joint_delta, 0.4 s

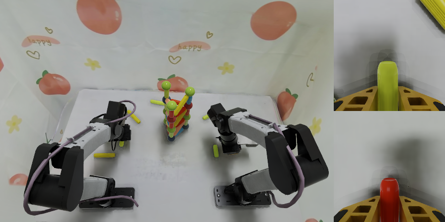R joints 19 83 39 -53 20 110, 186 -245 28, 0 -36 -93, -100 0 0, 17. L joints -10 76 32 -25 -4 -10, 256 219 26, 35 2 -94, 1 -100 -1, 17. Camera -124 20 829, 52 0 -85, -1 -100 -1

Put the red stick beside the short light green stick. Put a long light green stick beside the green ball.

R499506475520489499495 L508515483518516508495
